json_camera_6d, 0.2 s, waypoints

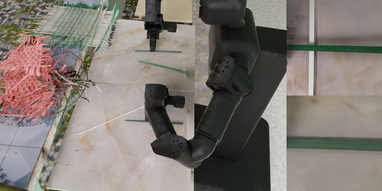R 58 -288 1632, 0 64 77, -4 77 -64, 37. L 51 119 1317, 1 64 77, -8 77 -63, 37. Camera 1110, 0 -64 -77
{"right": {"position": [0.058, -0.288, 1.632], "rotation": [0.999, 0.034, -0.027, -0.043, 0.770, -0.637], "gripper": 0.037}, "left": {"position": [0.051, 0.119, 1.317], "rotation": [0.996, 0.061, -0.058, -0.084, 0.769, -0.633], "gripper": 0.037}}

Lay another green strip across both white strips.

{"right": {"position": [0.058, -0.288, 1.632], "rotation": [0.999, 0.033, -0.027, -0.043, 0.770, -0.637], "gripper": 0.036}, "left": {"position": [0.050, 0.114, 1.310], "rotation": [0.997, 0.061, -0.055, -0.082, 0.769, -0.634], "gripper": 0.037}}
